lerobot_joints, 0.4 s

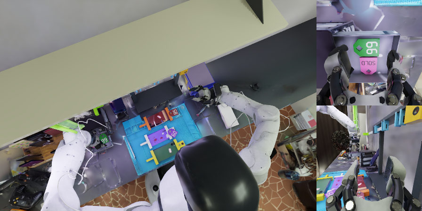R joints -28 -32 -6 -66 -57 -43 -88, 428 -231 221, 25 86 45, 96 -28 0, 54. L joints -51 -45 75 -92 33 -50 -1, 413 337 157, 0 -24 -97, -100 0 0, 70. Camera 190 89 1228, 24 -11 -96, -41 -91 0
{"right_j1.pos": -27.5, "right_j2.pos": -32.0, "right_j3.pos": -6.1, "right_j4.pos": -66.0, "right_j5.pos": -57.1, "right_j6.pos": -42.5, "right_j7.pos": -87.6, "right_grip.pos": 45, "left_j1.pos": -50.8, "left_j2.pos": -44.9, "left_j3.pos": 75.4, "left_j4.pos": -92.1, "left_j5.pos": 33.4, "left_j6.pos": -49.6, "left_j7.pos": -1.4, "left_grip.pos": 58}

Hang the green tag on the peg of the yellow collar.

{"right_j1.pos": -27.5, "right_j2.pos": -32.0, "right_j3.pos": -6.1, "right_j4.pos": -66.0, "right_j5.pos": -57.1, "right_j6.pos": -42.5, "right_j7.pos": -87.6, "right_grip.pos": 46, "left_j1.pos": -46.8, "left_j2.pos": -48.1, "left_j3.pos": 77.2, "left_j4.pos": -90.5, "left_j5.pos": 34.3, "left_j6.pos": -45.3, "left_j7.pos": 2.8, "left_grip.pos": 58}
